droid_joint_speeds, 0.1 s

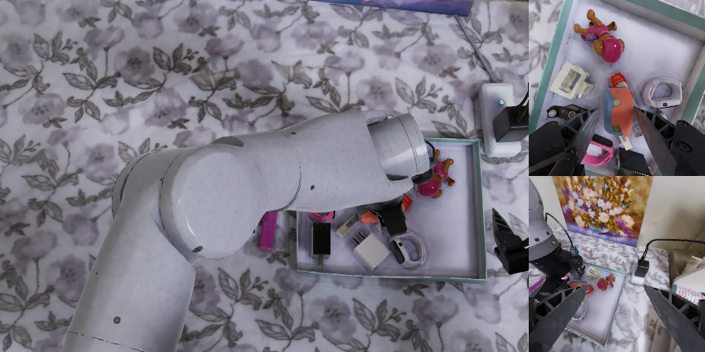R joints 13 26 -45 -132 65 15 -7, 360 -299 205, 80 22 -56, 28 -96 2, 78. L joints 0 -103 46 -60 -108 43 -8, 404 -128 43, 4 -13 -99, -94 -33 0, 50. Camera 97 40 1091, 32 1 -95, 3 -100 0

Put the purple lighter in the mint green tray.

[0.00, 0.00, 0.00, 0.00, 0.00, 0.00, 0.00, 0.00, -0.04, 0.02, -0.03, -0.05, -0.03, 0.01, 0.03, 0.28]
